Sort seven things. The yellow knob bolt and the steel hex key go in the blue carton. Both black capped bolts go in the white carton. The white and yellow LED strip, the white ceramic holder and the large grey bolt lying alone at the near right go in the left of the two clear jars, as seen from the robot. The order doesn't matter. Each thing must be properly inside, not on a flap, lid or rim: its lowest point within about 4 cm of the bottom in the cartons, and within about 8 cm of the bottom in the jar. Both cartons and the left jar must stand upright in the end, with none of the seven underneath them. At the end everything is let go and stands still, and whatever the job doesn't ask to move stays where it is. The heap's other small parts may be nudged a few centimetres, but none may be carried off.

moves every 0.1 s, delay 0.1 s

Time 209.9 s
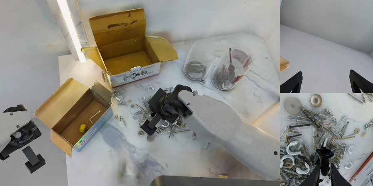C568 R509721325478596517427472562016e608690255 L404692287458591500431468436069e359584227

R481473538504514505500e480492525
R484478533503513504500
R488483528503511503500
R487487527501510501500
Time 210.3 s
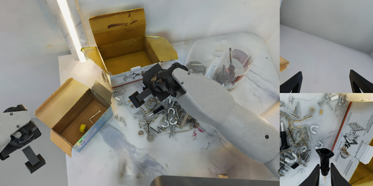C568 R503710340476593528442463573016e601688264 L404692287458591500431468436069e359584227

R486487529499510500500
R486485530499509500500e479485527
R485487531497509498500e478480531
R487490535495509496500
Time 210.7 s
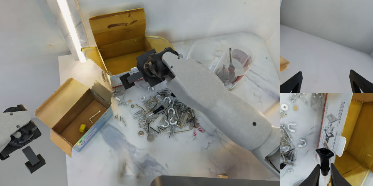C568 R499706351479593531454463580016e592686271 L404692287458591500431468436069e359584227

R487493536495510496500
R482494532496510497500
R482496532495510497500e469475527
R486496524497507498500e480478522
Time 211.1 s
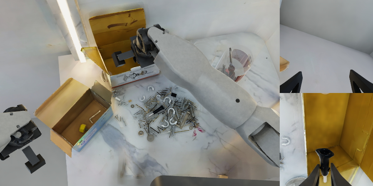C568 R495705366489596526466472590016e581677283 L404692287458591500431468436069e359584227

R492506520497505498500
R493518517496505498500
R497535509493504497500
R496538499493501497500e487498501
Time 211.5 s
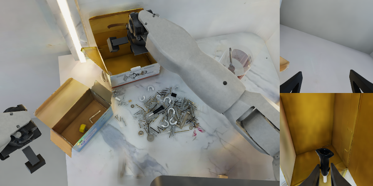C568 R493708376494597522473478594016e573671289 L404692287458591500431468436069e359584227

R496537495494499498500e491499500
R498536496494499498500
R499533501494500499500
R499535499494500499500
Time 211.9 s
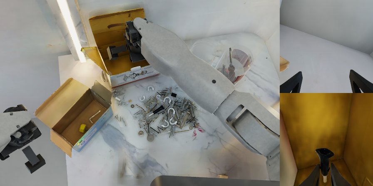C568 R492723375497599513472487595016e568672289 L404692287458591500431468436069e359584227

R497522497496500499514
R497509495498500500512
R498502496499500500507
R498501497
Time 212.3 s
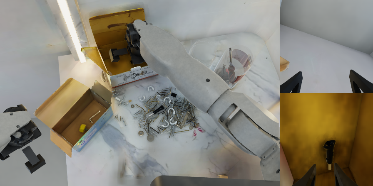C568 R493731375498600509473491596027e564672289 L404692287458591500431468436069e359584227

R498501498
R498501498
R498477498
R499453499
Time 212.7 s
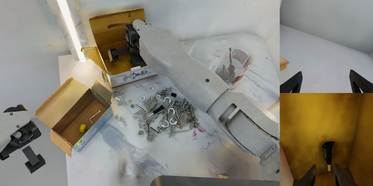C568 R492730374498600508472492596027e565671289 L404692287458591500431468436069e359584227

R499439502508500503500
R502434508516500505500e538488512
R513457493514500504500e546497503
R522479480509500502500
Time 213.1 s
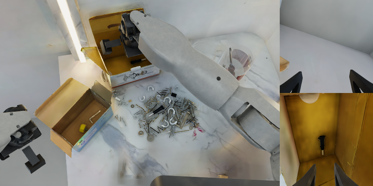C568 R487708373493598518472481594027e571669291 L404692287458591500431468436069e359584227

R522492474506501501500
R515501479503501500500
R511501482503500500500
R511497485503500500500
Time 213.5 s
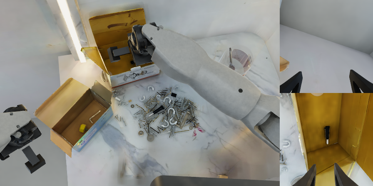C568 R494702365491595529473470592027e586671288 L404692287458591500431468436069e359584227

R509496484503500501500
R509498488
R510501490501501500500
R508501492
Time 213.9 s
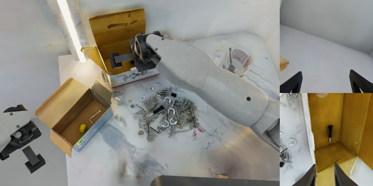C568 R495699359489594533473466590027e590672286 L404692287458591500431468436069e359584227

R507501493501500500500
R505500493
R506501493501500500500
R506501494
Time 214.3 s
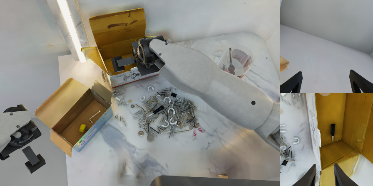C568 R497698356489593534474465590027e593673285 L404692287458591500431468436069e359584227

R505502495
R503502498
R503502499
R503502500e500504496
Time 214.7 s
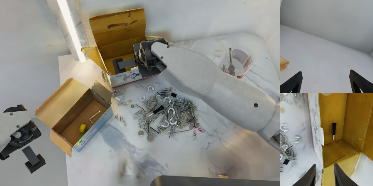C568 R498698355489593534474464589027e595673284 L404692287458591500431468436069e359584227

R503502500e500504496
R500503498
hold
hold
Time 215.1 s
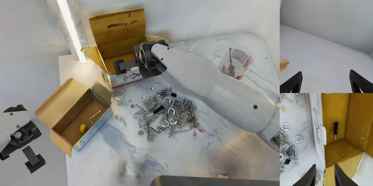C568 R498699355490593534474464590027e595674283 L404692287458591500431468436069e359584227

hold
R501502499e501502498
R502507496500499499500e501506494
R504514490498497499500e502511489
R506523482496495498500e503516483
R508529477495493498500e504519479
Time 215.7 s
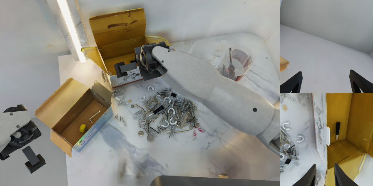C568 R499701353490594533471465589027e595676281 L404692287458591500431468436069e359584227

R511533475494493497500e505521475
R513536472493493497500e505522472
R513535471493492497500e505522471
R514535469493492497500e506521470
